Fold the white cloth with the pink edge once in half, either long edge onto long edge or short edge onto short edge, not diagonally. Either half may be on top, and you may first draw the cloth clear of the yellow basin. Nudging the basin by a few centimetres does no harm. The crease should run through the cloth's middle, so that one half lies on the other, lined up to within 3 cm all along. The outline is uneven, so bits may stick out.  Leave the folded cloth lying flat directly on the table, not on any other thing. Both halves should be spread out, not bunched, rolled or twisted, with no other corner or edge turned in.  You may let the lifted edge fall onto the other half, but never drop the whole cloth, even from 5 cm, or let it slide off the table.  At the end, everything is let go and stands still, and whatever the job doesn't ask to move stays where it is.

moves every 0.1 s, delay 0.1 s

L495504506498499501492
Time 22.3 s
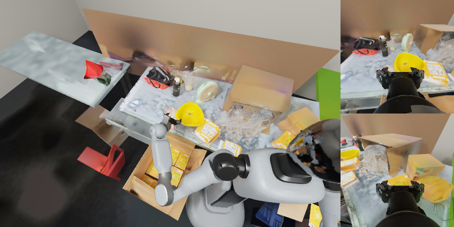C560 R735768340477560577596502527103e698733212 L510762394539558572588501452102e494727253

L490508513497498502492
L483513520496497503476
L479517523494496503480e478482526
L481515521494497503487e477478524
L481516520494497504480
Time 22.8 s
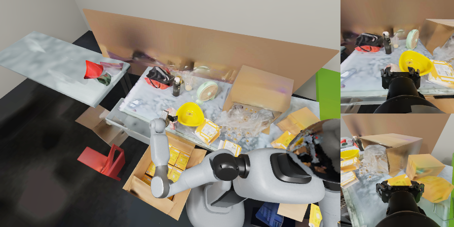C560 R735768340477560577596502527103e698733212 L504766402533564569589502455078e488723261

L480520522494496504483
L483516520495497503488e485481526
L486519519495497502491e485479526
L486526521494497504494
L491521514496497502500
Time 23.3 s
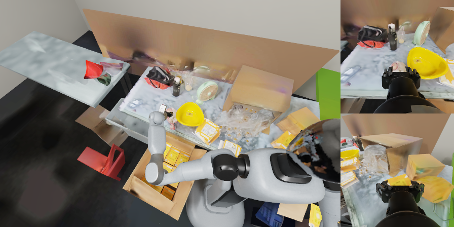C560 R735768340477560577596502527103e698733212 L496777414525573564592504460055e481714276

L492520514496497502500
L492524517495497502500e494487527
L493520513496498502500e492483522
L491517510497498503500
L495517510497499502500
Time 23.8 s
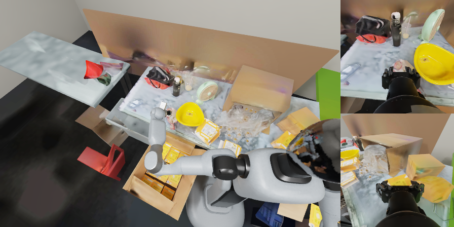C560 R735768340477560577596502527103e698733212 L494785421520577560593504463055e479711287

L496515509498499501500e500497516
L496512507498498501500e499494513
L494510505498498502500
L497505504
L498506503499500500495
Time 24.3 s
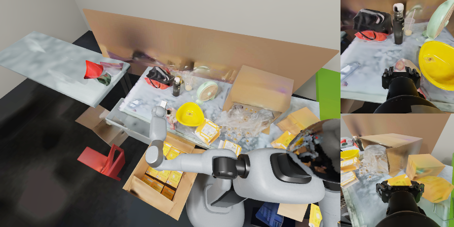C560 R735768340477560577596502527103e698733212 L492791425517579558594505465055e480710293

L498507503499500500495e498492508
L498507504499499501500e497491509
L495507503
L498506504499499500500
L498504502
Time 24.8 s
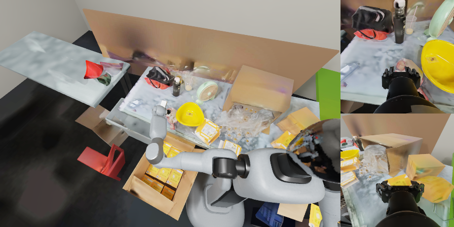C560 R735768340477560577596502527103e698733212 L492794427516580557594506466051e479709297

L500502500e499496503
Le498495502
L498500500
hold
hold
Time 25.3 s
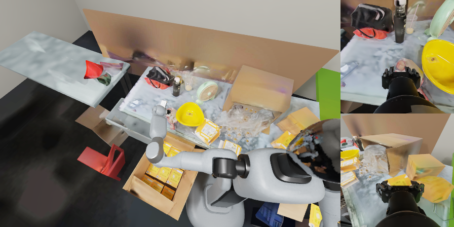C560 R735768340477560577596502527103e698733212 L492795427516581557594505466051e480709298

L500502504
L500503507
L504507512
L505511515499501500500
L504508510e503498513
L501507508e501496511
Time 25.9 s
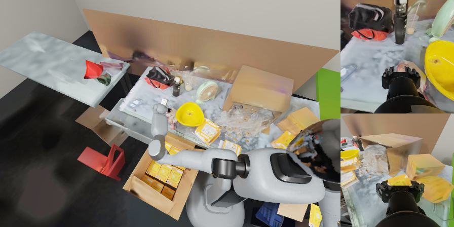C560 R735768340477560577596502527103e698733212 L493797432517581557594505465051e483712303

L499507509
L502506509
L504508505
L501508503
L501507501e500496505
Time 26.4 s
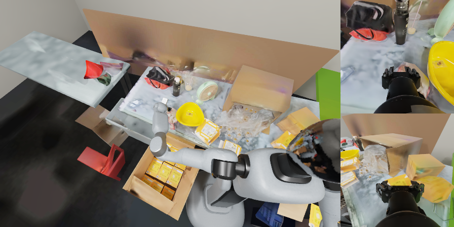C560 R735768340477560577596502527103e698733212 L493800436516581557594506465051e484712307

L502507500e499494504
L498507499
L498506499
L499505500
L502505500
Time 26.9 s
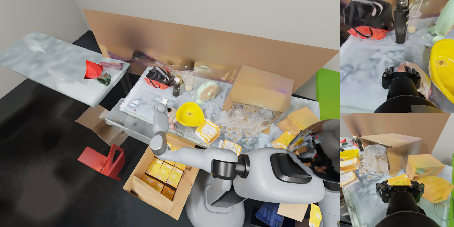C560 R735768340477560577596502527103e698733212 L493802436516581556594505465051e484712309

L502504500
L501502500e499496502
Le498496501
hold
L499503499
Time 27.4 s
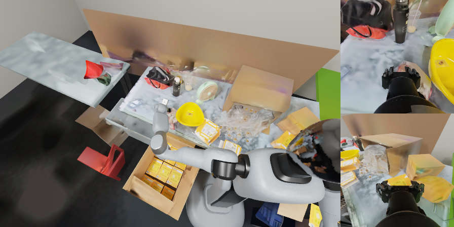C560 R735768340477560577596502527103e698733212 L494803437517581556594505465051e484711309

L500506499
L501505499
L501504499
L501503499
L501503499
L500503499
L500503499
L501502499
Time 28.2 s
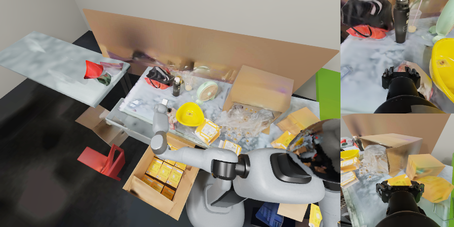C560 R735768340477560577596502527103e698733212 L493804437516581557594505465051e485712310

L501502498
L500502498
L500501499500501500460
L501501499500501500460
L498501499500500501461
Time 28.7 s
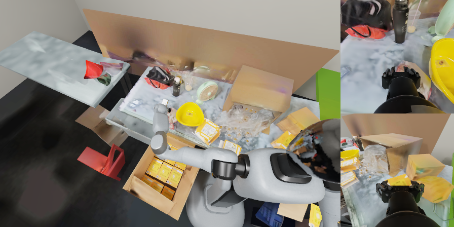C560 R735768340477560577596502527103e698733212 L494804437517581557593505464022e485712310

L498501499500500500479
L499499500500500500485
L499499500500500500485
L500500500500500500485
hold
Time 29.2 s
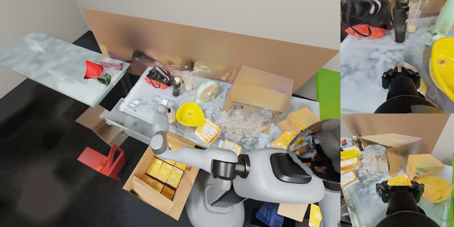C560 R735768340477560577596502527103e698733212 L494805437517581557593505465016e485712310

hold
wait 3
L500498500500500500535
L500497500500500500535
L500496500500500500529
L502495501500500500511
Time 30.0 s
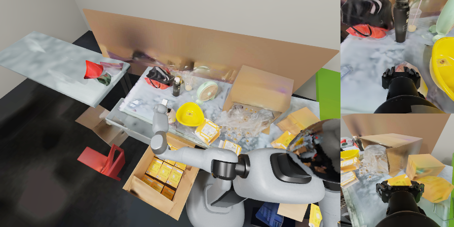C560 R735768340477560577596502527103e698733212 L493805436516581556593505465048e484711309

L501493501
L499491502
L499496502e497492502
L501501502e498493503
L501505502
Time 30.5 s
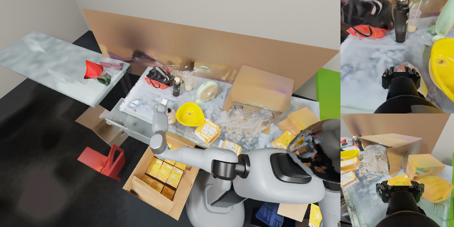C560 R735768340477560577596502527103e698733212 L493804436516581556593505465049e484710309

L500505502
L500504502
L501502502
hold
L502499501
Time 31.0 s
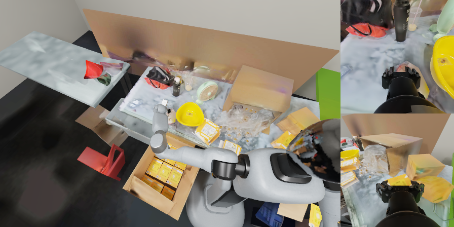C560 R735768340477560577596502527103e698733212 L493806436516581556594506465050e484710310

L502499501
L502499502
L502499501
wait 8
L499495500
L499489500
L500486501500507500500
L503486501501515500500
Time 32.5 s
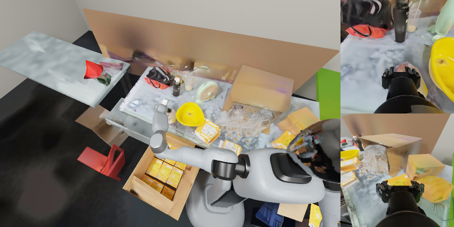C560 R735768340477560577596502527103e698733212 L494803436518581556593505462050e484709311

L499492500500516500500
L496497499500515501500
L498502501500515500500
L500506499499516500500
L495508500499508500500
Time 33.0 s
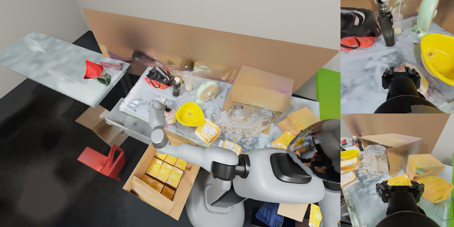C560 R735768340477560577596502527103e698733212 L497800436535580548576505435050e486707317

L492508501
L496507499
L500506500
L499507500
L499507499
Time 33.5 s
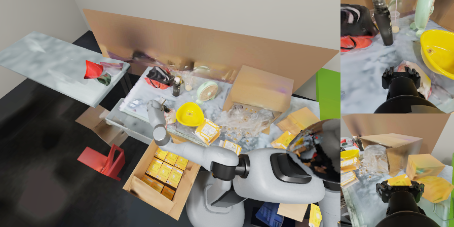C560 R735768340477560577596502527103e698733212 L496803436537581546574505432050e488709321

L498504499
L498503499
L498503498
L498503498
L498502498
L498502498
L499502498
L499502499
L499502499
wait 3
L499501499500500501460
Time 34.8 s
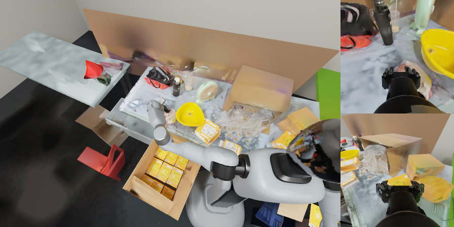C560 R735768340477560577596502527103e698733212 L496804436537580546574505432050e489709321

L499502499500500501460
L499502499500500500461
L500501498500500500479
L499500500500499500492
L500500500500500500492
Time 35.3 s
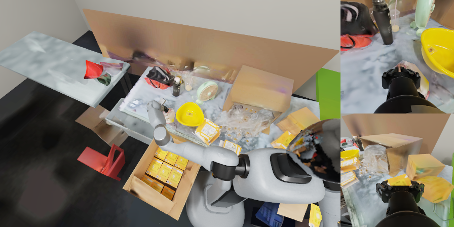C560 R735768340477560577596502527103e698733212 L495805436536581546574506433009e489709321

L500499500500500500492
hold
hold
hold
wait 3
L499499501500503500540
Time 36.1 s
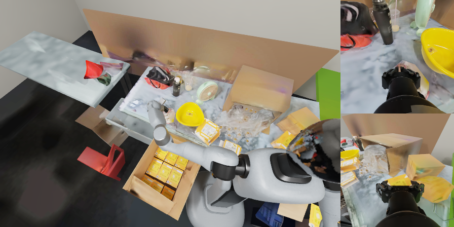C560 R735768340477560577596502527103e698733212 L495805436536581546574505433009e489709322

L498499502500506500540
L496500503500508500534
L496501503500509499515
L496501502500504499500
L495502501
